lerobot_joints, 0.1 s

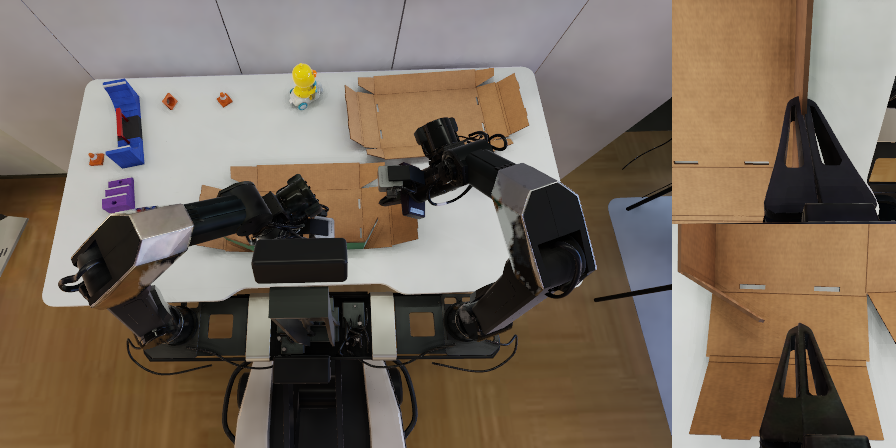R joints 19 101 -59 35 37 -69, 239 -144 88, -1 61 -79, 100 3 1, 0. L joints -59 107 -72 44 -5 30, 157 53 59, 3 -18 -98, -100 -2 -2, 3. Camera -48 -36 820, 31 0 -95, -1 -100 0
{"right_j1.pos": 19.0, "right_j2.pos": 101.2, "right_j3.pos": -59.2, "right_j4.pos": 35.0, "right_j5.pos": 37.2, "right_j6.pos": -69.1, "right_grip.pos": 0, "left_j1.pos": -58.5, "left_j2.pos": 107.4, "left_j3.pos": -71.8, "left_j4.pos": 44.3, "left_j5.pos": -5.0, "left_j6.pos": 29.9, "left_grip.pos": 3}

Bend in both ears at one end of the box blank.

{"right_j1.pos": 14.4, "right_j2.pos": 107.3, "right_j3.pos": -67.7, "right_j4.pos": 40.7, "right_j5.pos": 38.2, "right_j6.pos": -74.0, "right_grip.pos": 0, "left_j1.pos": -58.5, "left_j2.pos": 107.4, "left_j3.pos": -71.8, "left_j4.pos": 44.3, "left_j5.pos": -5.0, "left_j6.pos": 29.9, "left_grip.pos": 0}
